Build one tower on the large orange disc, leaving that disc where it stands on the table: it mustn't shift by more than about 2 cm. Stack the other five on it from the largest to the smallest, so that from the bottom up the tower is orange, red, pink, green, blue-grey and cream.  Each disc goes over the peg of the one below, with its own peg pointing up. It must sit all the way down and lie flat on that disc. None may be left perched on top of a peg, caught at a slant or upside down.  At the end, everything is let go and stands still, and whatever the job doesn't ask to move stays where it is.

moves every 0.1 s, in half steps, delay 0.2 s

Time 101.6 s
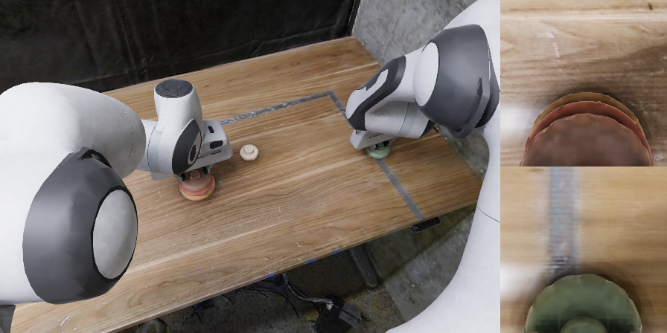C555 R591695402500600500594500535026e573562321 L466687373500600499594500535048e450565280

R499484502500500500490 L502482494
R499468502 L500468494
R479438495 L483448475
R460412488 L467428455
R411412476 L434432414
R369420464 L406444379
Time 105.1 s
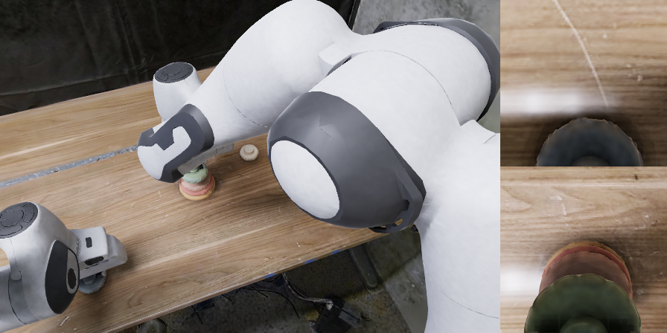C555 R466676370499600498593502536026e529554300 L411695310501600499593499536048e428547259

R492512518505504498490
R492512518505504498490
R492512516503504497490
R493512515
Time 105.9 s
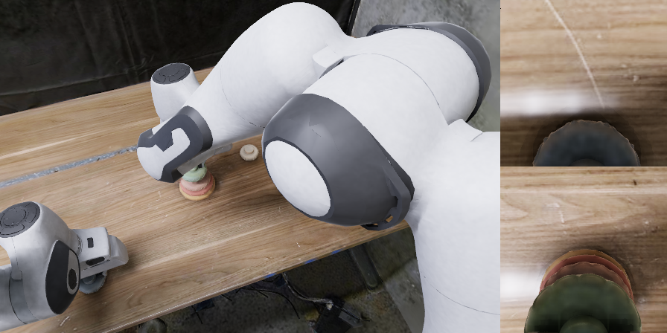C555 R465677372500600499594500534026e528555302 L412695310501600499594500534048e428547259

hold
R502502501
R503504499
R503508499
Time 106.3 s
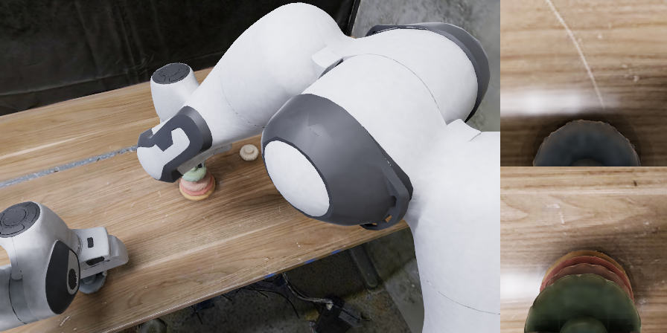C555 R465677372500600499594500534026e528556302 L412695310501600499594500534048e428547259

R501512498
R501516498
R500518500
R500516500
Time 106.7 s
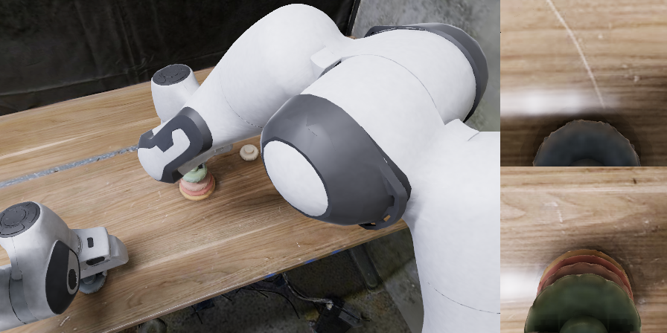C555 R466678372500600499594500534026e528556302 L412695310501600499594500535048e428547259

R499514502
R499512502
R497512501
R497512501
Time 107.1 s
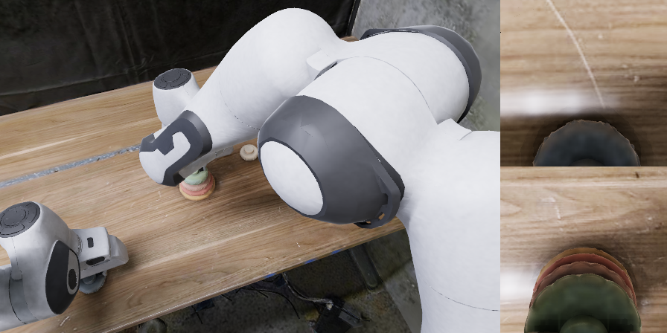C555 R466681372500600499594500534026e527557303 L412695310501600499594500535048e428547259

R497512501
R497510501
R497510501
R497510501
R497510501
R497510501
R497510501
R497510501
R497510501
R497504501
R499500502
R499500502502498501521 L501500498502500501472
R499500502502498501521 L501500498502500501472
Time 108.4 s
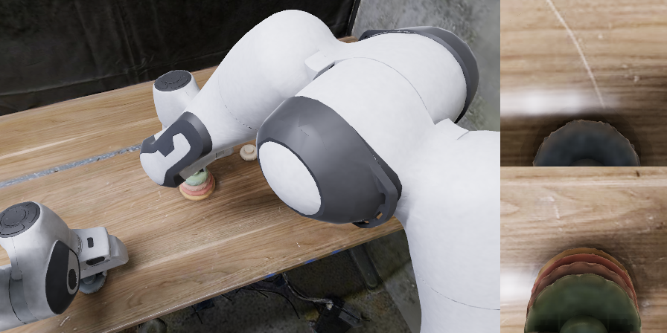C555 R466681372501600499594500534026e527557303 L412695310501600499594500535048e428547259

R499500502502500501517 L501500498500500500485
L505496498500500500494
R501496498 L505496498500500500494
R501494498 L505496498500500500494
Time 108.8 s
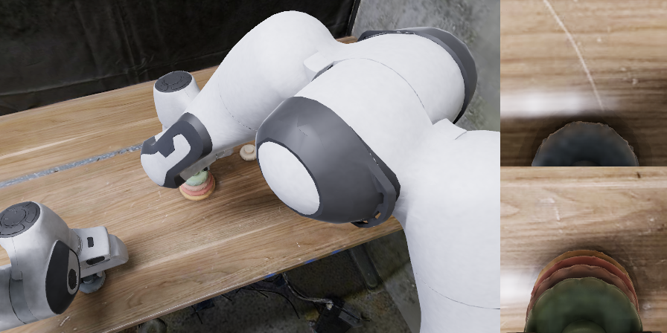C555 R466682372500600500594500534046e527558303 L412695311501600500594499535026e428547259

R499494497 L505496498500500500504
R501494498 L505496498
R501478498 L505482498500500500490
R503464499 L505466498
R530442512 L511430504
R556420523 L518398510
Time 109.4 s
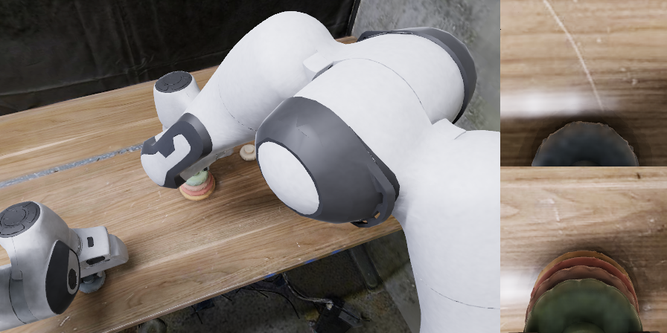C555 R466681373500600500594500534045e527557303 L412694311500600501594499534026e429546257

R602418543 L546384539
R639424556 L571378564
R667440561496496499500 L599404593
R678454561494494498500 L617432616
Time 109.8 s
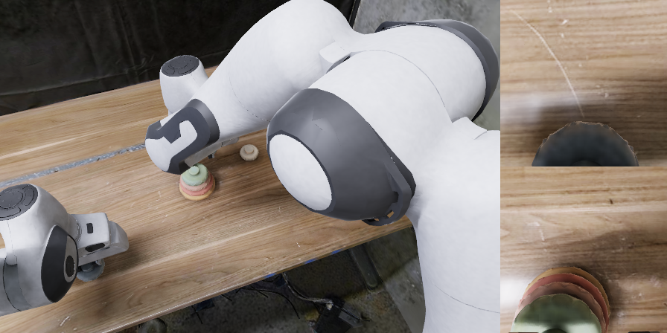C555 R474673381500600503595499532045e532554303 L416681317499600502594500533026e434541252

R675460556494494500500 L626458627495498496490
R668464553494494500500 L624476633493498496490
R660462552493496502500 L618486637493496496490
R653462552493496502500 L614492642493496496490
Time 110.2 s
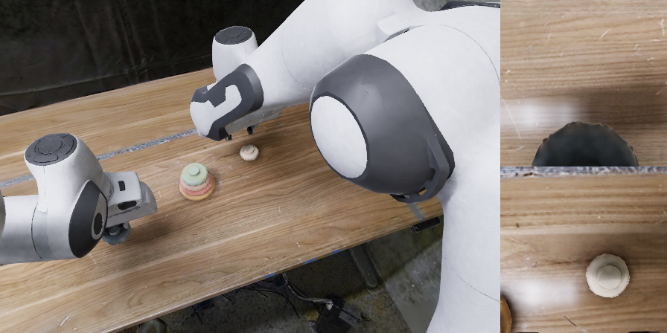C555 R501669395502600503594497533045e541551305 L434670334499600503594500533026e441539250

R636462546492496504500 L613496646492498497490
R620464545492494504500 L612498648492498497490
R586468532494494504500 L606506642492498499490
R561474521494494504500 L600514633492498499490
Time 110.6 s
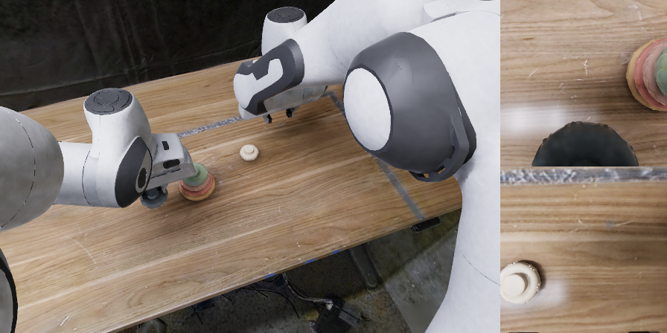C555 R524666405503600503595496532045e548551308 L452667353500600503594499534026e445544259

R528482505494496504500 L574532605492500499490
R508486496492496506500 L553546581494500500490
R497490490492496506500 L524550553494500500490
R495490490494496506500 L508546532494498500490
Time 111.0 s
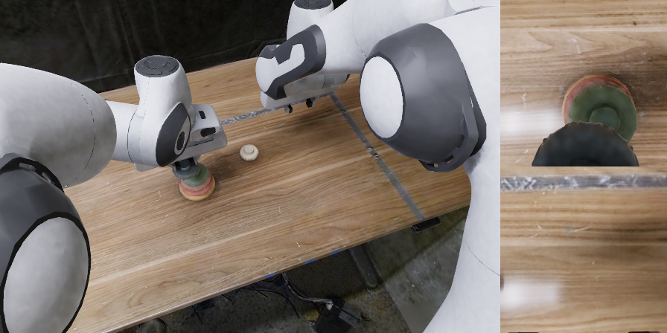C555 R532663409503600503594496533045e552551309 L466667368500600503594499534026e449552268

R494492492494496504500 L500530519494500500490
R495492490494496504500 L498516512
R495492490494496504500 L497506509
R495492490494496504500 L497504508
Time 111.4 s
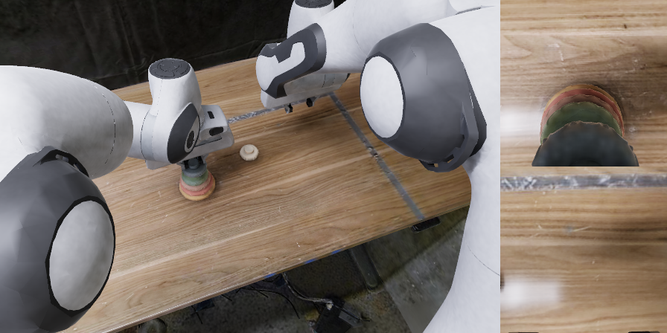C555 R532663409503600503594496533045e552551309 L467673371500600502594499535026e449556273

R495492490494496504500 L496504507
R495492490494496504500 L496506505
R496492492494496504500 L496506505
R496492494 L496506505
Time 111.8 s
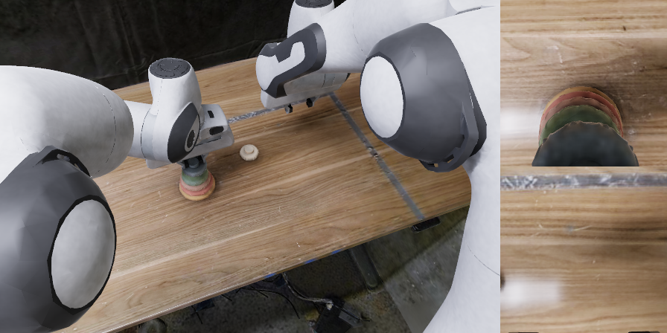C555 R532663408502600502594497533045e552551309 L467672372501600502594499535026e449557273

R498492495 L496506505
R499494496 L497506503
R499496496 L499504504
R499496496 L499504502
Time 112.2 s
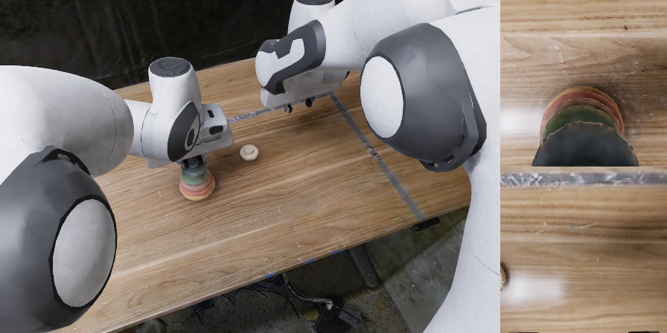C555 R532663408501600500594499535045e552551309 L467673372500600501594500535026e449557274

R499496496
R499496496
R499496496
R499494496
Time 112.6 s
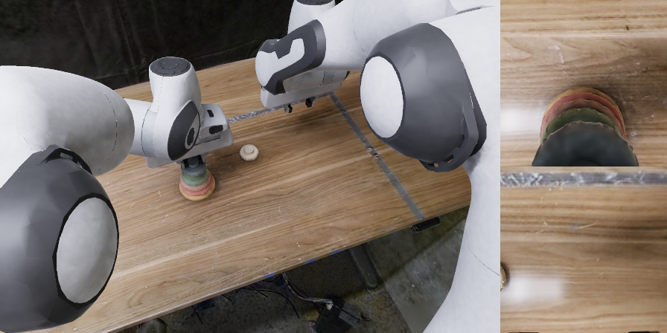C555 R531663408501600500594499535045e552551309 L467673372500600500594500535026e449558274

R501494496
R501494498
R501496498
R503496499
R503496499
R503496499
R503496499
R503496499
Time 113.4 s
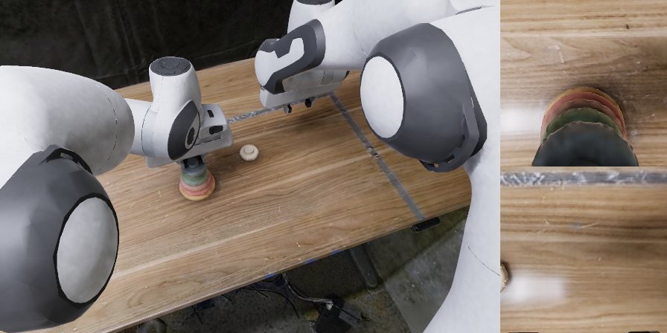C555 R531663408501600500594499535045e552550309 L467673372500600500594500534026e449558274

R503496499
R501496498
hold
hold
hold
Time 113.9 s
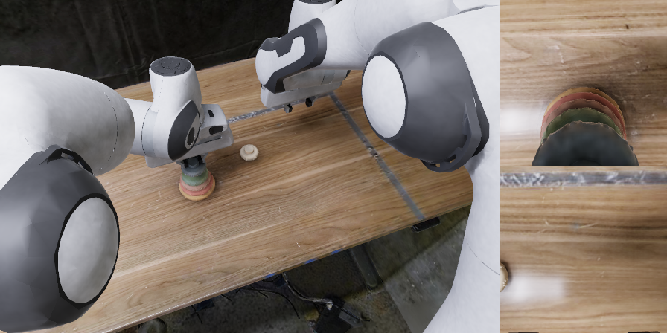C555 R531662408501600500594499535045e552550308 L467673372500600500594500534026e449558274

L500502500
hold
L500508500
L500512500
L500516500
L501518503
L501516503
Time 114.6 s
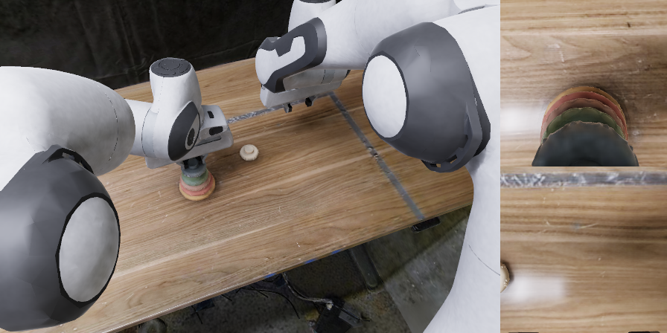C555 R531662408501600500594499535045e552550308 L467674372500600499594500534026e449558275

L501514504
L501512504
L501512504
L501514504
